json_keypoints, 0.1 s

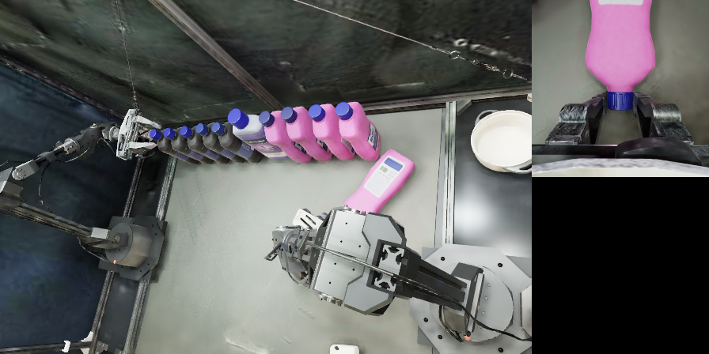R 115 -213 16, 29 -20 -94, -55 -83 1, 30. L 314 325 185, 0 -97 -25, -100 -1 0, 48. Camera 0 -500 823, 24 54 -81, 16 -84 -51
{"right": {"points": [80.9, -188.9, 128.0, 128.9, -192.4, 15.3, 101.4, -233.7, 15.8]}, "left": {"points": [313.8, 441.7, 214.7, 280.4, 325.2, 185.0, 348.4, 325.6, 184.8]}}

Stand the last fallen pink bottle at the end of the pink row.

{"right": {"points": [80.9, -188.6, 128.3, 120.5, -204.5, 15.7, 109.4, -221.1, 15.9]}, "left": {"points": [313.9, 441.8, 214.3, 277.4, 325.3, 184.7, 351.8, 325.9, 184.4]}}
